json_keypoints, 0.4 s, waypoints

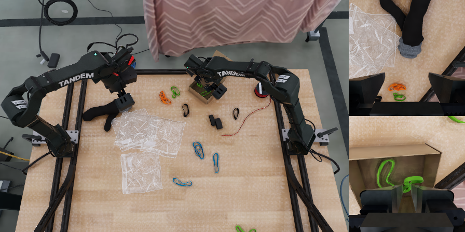R 302 -112 23, 34 0 -94, 64 73 23, 14. L 195 224 143, 11 -12 -99, 89 45 4, 79. Camera -276 23 1043, 38 0 -92, -1 -100 0
{"right": {"points": [261.1, -111.6, 135.5, 291.3, -124.2, 18.8, 312.8, -99.5, 26.6]}, "left": {"points": [181.9, 238.5, 261.4, 239.0, 245.9, 145.0, 150.8, 201.2, 141.1]}}

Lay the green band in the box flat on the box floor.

{"right": {"points": [261.1, -112.2, 135.2, 288.0, -128.3, 17.3, 316.4, -95.8, 27.7]}, "left": {"points": [182.3, 238.7, 261.2, 239.6, 246.3, 144.9, 150.7, 201.2, 140.9]}}
